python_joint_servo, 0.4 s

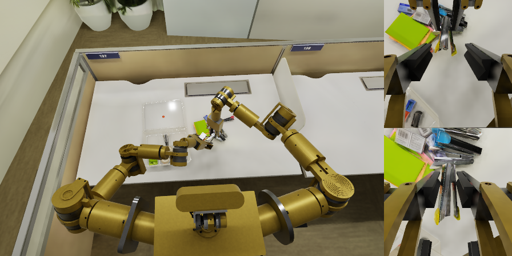R joints -18 91 37 -41 45 99 89, 481 -118 80, 5 -5 -100, -67 -74 0, 25. L joints 26 98 -13 -85 -34 86 -57, 421 -67 126, 39 -39 -83, -69 -73 2, 50. Camera -86 43 1266, 46 -2 -89, -5 -100 -1
right.servo_j([-0.309, 1.584, 0.645, -0.707, 0.785, 1.730, 1.553])
right.gripper.move(0.025)
left.servo_j([0.455, 1.718, -0.226, -1.487, -0.601, 1.496, -0.994])
left.gripper.move(0.050)

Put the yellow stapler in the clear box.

right.servo_j([-0.296, 1.589, 0.647, -0.752, 0.795, 1.775, 1.589])
right.gripper.move(0.000)
left.gripper.move(0.052)
